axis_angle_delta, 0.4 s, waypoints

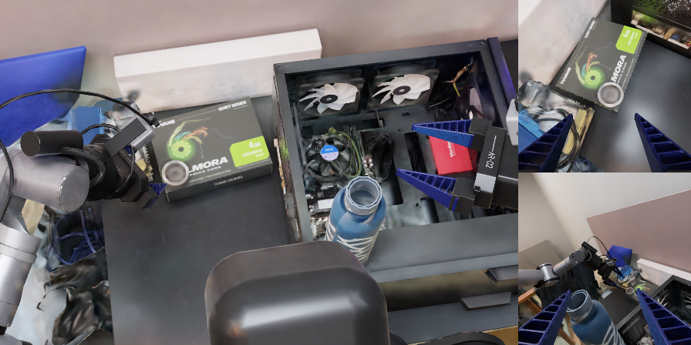R 315 -231 472, 48 87 -9, 81 -48 -33, 87. L 504 131 139, 37 -51 -77, -85 -51 -7, 83. Camera -70 30 1332, 41 -7 -91, -16 -99 0

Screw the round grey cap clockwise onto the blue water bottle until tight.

right position: -0.6 2.0 1.2; rotation: 0.74 -0.40 0.54 8.5; gripper: 8.0
left position: 0.6 -1.0 -1.2; rotation: 0.41 0.46 -0.79 8.3; gripper: 8.2
